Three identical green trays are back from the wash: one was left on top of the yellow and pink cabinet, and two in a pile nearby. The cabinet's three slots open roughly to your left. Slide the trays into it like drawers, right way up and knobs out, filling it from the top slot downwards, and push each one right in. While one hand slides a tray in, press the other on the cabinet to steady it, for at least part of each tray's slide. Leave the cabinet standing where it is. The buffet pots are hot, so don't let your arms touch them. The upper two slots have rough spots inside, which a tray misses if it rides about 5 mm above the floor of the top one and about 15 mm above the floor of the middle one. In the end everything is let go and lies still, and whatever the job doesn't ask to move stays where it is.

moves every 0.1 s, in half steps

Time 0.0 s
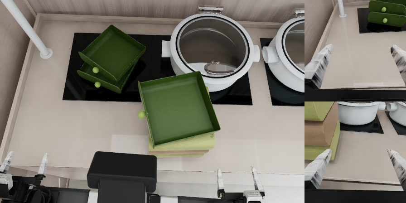C568 R572685270500516599600495500101 L409683282505515599600504495101

R500492504486500497492 L502472506493498486500
R503480508474500496492 L505442514486498473500
R503478508478500498495 L503444514489498481500
R505478510478502496492 L509450521485502481492
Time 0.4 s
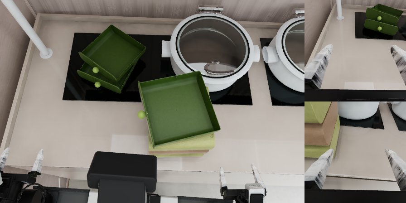C568 R572683271500529596600494501093 L409674283506518598599490495100

R507482512470502494492 L512450527478502473492
R507482512476504496495 L510454523483502479495
R505480516478502498492 L518454531483506481495
R511482515472504498492 L525456536478506475500
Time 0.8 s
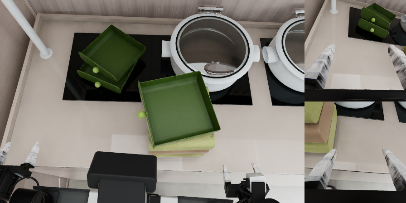C568 R573681273504546589600492500082 L412665287512526596596473495091

R507484516476502498495 L520460533483504481500
R503482520478500500492 L525462538481506483495
R511486519472504500493 L531464542476506478500
R509488519476502500495 L527466540481504481500
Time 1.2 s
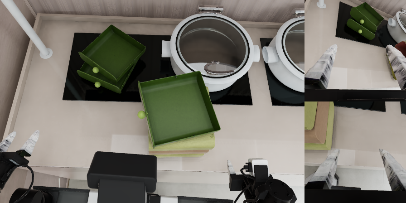C568 R574678277504561579600492501073 L417656293520533592591459495086

R509486521478502502500 L539470541481508485500
R509490521474502504500 L555472542479514481500
R512490523476504504500 L567472538481522483500
R506490526478500507500 L561478540479514485492
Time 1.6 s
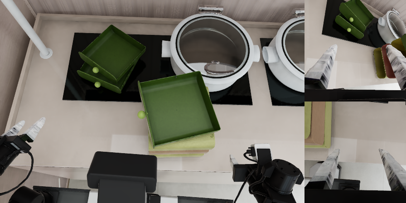C568 R575677280503573568600495501072 L424650300530539587585447495084

R504492524477500510500 L563482540477512486492
R506492528477502510500 L571480541477514488495
R502494528479498511500 L575486537477512490495
R500494528483498515500 L580492533477512490500
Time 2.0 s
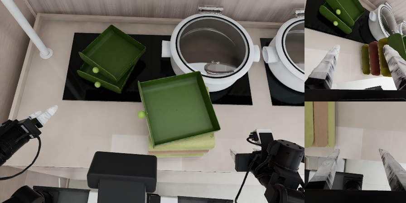C568 R575676284496582556600503503072 L436645306540546579578437497075

R502494528483500515500 L586494528477514490500
R501496518489500511500 L560498520484510495500
R499496520491498513500 L561502516486508497500
R497496520489498517500 L571502511482508495500
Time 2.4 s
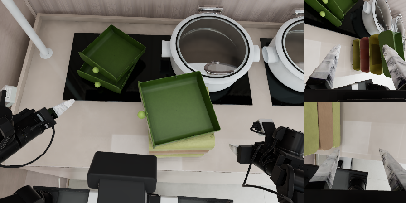C568 R575675288486586549599514503072 L447643309547551572574432500074

R498494528487498519500 L587498512481512493500
R499496520491498513500 L563504510486508497500
R499494520495498512500 L563510506486506499493
R495494520493498519500 L570510501484506499493
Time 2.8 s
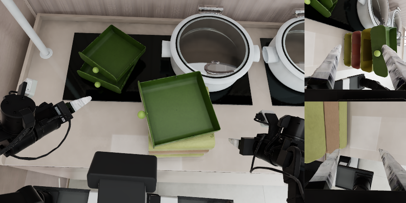C568 R573674292476587543597525503072 L459643310552555565570429504070

R496492526492500523500 L586506498484510497500
R499498520495500514500 L562510500488508499500
R499494520497500514500 L562514496488506501500
R493490521497500518500 L570514491484504499500
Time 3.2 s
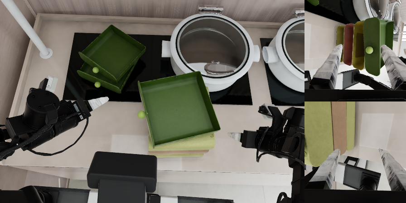C568 R572673295464584540592538503072 L470643309556559558568427507067

R496488526496500522500 L585512488484506497500
R499494518497500514500 L564514492488506501500
R499494520499500514500 L561520490488506503493
R496490522499500518500 L565520486486502501493
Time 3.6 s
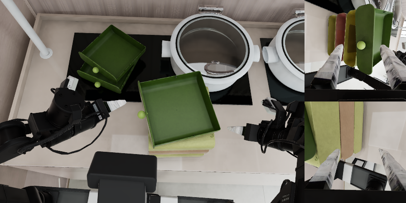C568 R571671299454580539587550502072 L482644307559562552567427512063

R498488524499500520500 L571518483488504499495
R499492520499500516500 L561520484490504503500
R500488522499500520500 L536516492494502502500
R498484526502500524500 L518510497
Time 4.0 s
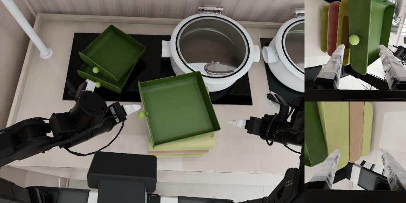C568 R570669303442572538579562502072 L490646304560565547567427515060

R500486528502502522500 L506506500
R501494516501502512500
R503492512501502508500
R501490512501502510500
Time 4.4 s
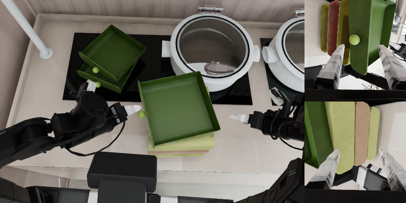C568 R569667306436566539572569501072 L491647304560565547567428515060

R501490516501502512500
R501492516501500512500
R503492516501500512500
R503492514503502512500
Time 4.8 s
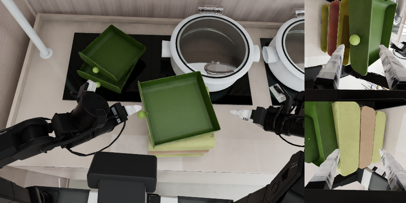C568 R569665309430560540565576501072 L491647304559565547567428515060

R503496510502502506500
R502500504
hold
hold
L515514507
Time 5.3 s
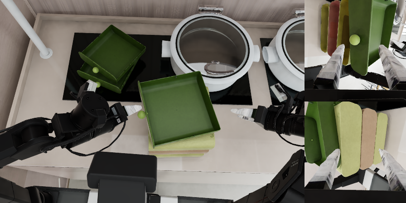C568 R569664309429558541564577501072 L491647304560565547567427515060

L531528510498498500500
L537538512
L535542508
L530538506
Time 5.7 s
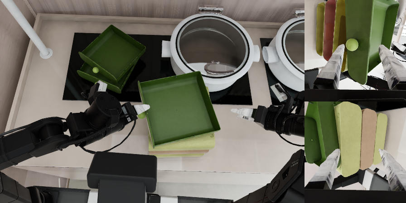C568 R569664309430558541564577502072 L497652306560565547567427516060

L526532506
L518522503
L512516501
L508512501
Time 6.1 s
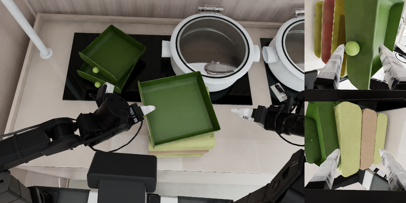C568 R569665309430558541564577502072 L500655307559565547567428516060

L504508502500500502460
L502506500500500502460
L502502500500500500460
L500500500500500500460
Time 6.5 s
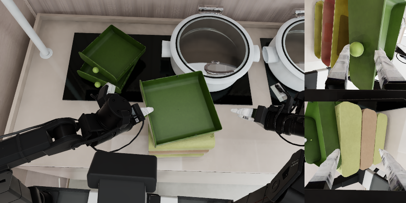C568 R569665309430558541564577502072 L501656307559566547567428516040

L500500500500500500460
L500500500500500500460
L490484499
L480468499
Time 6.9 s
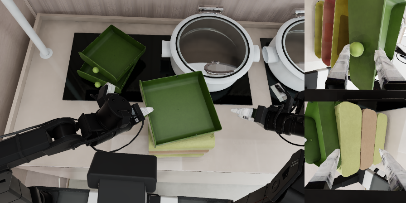C568 R569665309430558541564577502072 L500655307558566547568429517040

L482472501
L492482503
L496488504
L496490502
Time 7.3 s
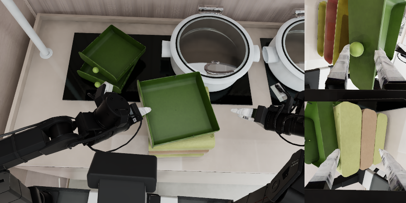C568 R569665309430558541564577502072 L499654307557568546569430517040

L496490502
L498490504
L498492502
L498492502
L498494500
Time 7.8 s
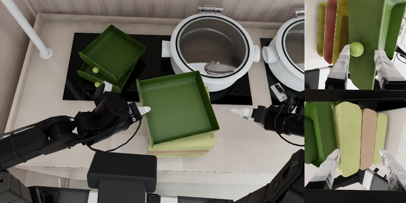C568 R569665309430558541564577502072 L498654307557567547569429517040

L500496500
hold
hold
hold
L470500498500502500490
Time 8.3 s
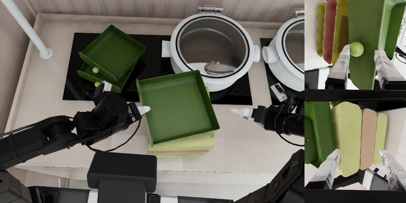C568 R569665309430558541564577502072 L498653307558567547568429517040

L440500496
L422496497500502500490
L418488498
L414488498502500496490
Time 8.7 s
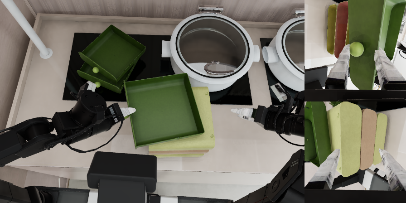C568 R569665309430558541564577502072 L486654306559567544569429515040

L418488498
R482502499 L416488498502498496490
R464504498 L414490498502500498490
R454504495 L418490500
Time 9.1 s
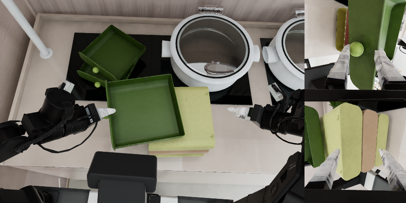C568 R566665310430558541563577500072 L473653305561566543568428513040

R451502493 L414494498500498498490
R449506493 L414496496
R451506493 L414498500
R451506493 L414496500500496500490
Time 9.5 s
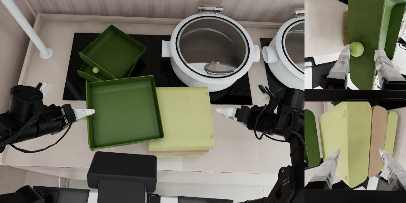C568 R559667310430558541564577500072 L460653304563566542568428512040

R451506493 L414500498
R453506491 L416502502500494500490
R463510492 L438532502500492500490
R474516494500496500500 L458560503498492500490
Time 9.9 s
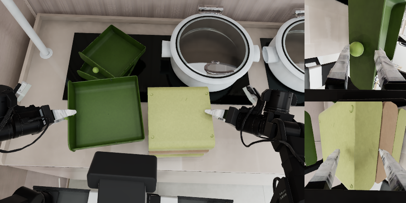C568 R550669310430558541564577501072 L447655304564564542567427509040

R482516495 L474566498
R488514495 L492558497
R494510496 L504548498
R496508496 L510544495
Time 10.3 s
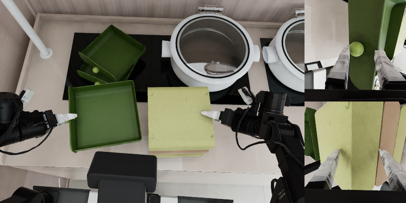C568 R549672310429558540564577501072 L445665305563565543568427511040

R496506496 L512540493
R496504496 L510532493
R496504496 L510526493
R496506494 L508522493
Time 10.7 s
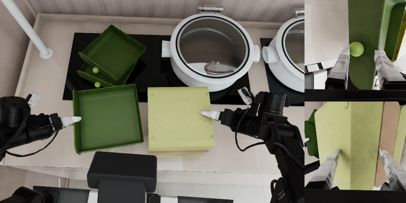C568 R549672310429558541564577502072 L446669305563565543568427511040

R496506494 L506516496
R496510494 L504510496
R494514496 L502506496
R494520494 L502506496
